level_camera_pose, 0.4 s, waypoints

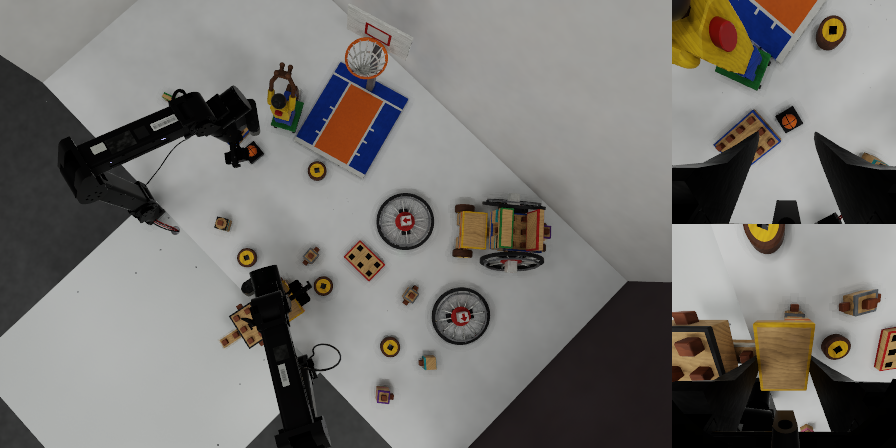R -128 1151 -80, 2 100 -2, 84 0 55, 63. L -232 1122 336, 23 97 5, 15 1 -99, 69. Camera 1233, 0 99 11, 100 0 0
R468788230502600498584500555063 L442781334523597505515501401069

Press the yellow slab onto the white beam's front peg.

R467788232501600498583500555022 L442781334523597504515501401068
